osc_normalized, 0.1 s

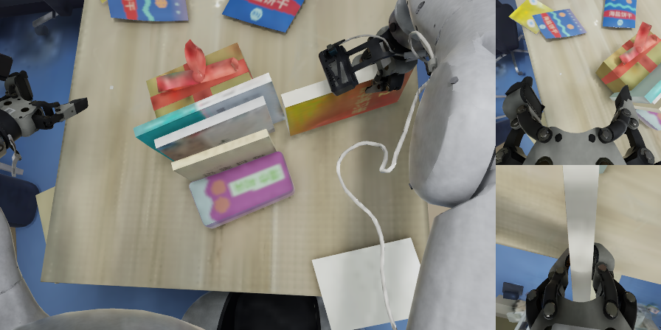R 513 -210 152, -11 35 -93, 93 36 3, 29. L 459 338 236, 78 -24 -58, -28 -96 2, 121. Camera 191 -176 842, 22 23 -95, 9 -97 -21

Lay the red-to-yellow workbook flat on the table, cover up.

[-0.027, -0.062, 0.015, 0.062, -0.001, -0.043, 0.86, 0.000, 0.000, 0.000, 0.000, 0.000, 0.000, -1.00]
